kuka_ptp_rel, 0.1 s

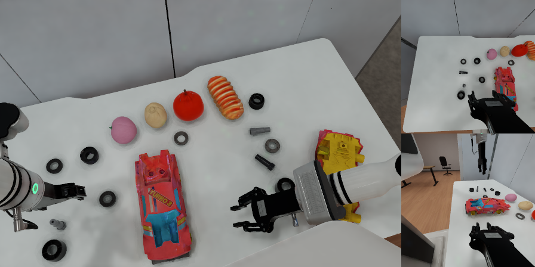R joints 3 91 -119 -91 97 55 -88, 234 -66 88, 12 79 -60, 99 -16 -1, 30. L joints -42 -65 119 106 -74 -85 -57, 333 252 188, 18 0 -98, 1 -100 0, 62. Camera 122 48 748, 43 -12 -89, -28 -96 0

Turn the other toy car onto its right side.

R: PTP_REL {A1 0.26, A2 2.29, A3 -0.90, A4 1.75, A5 -0.27, A6 -0.71, A7 -1.24}
R: GRIP(30.0)
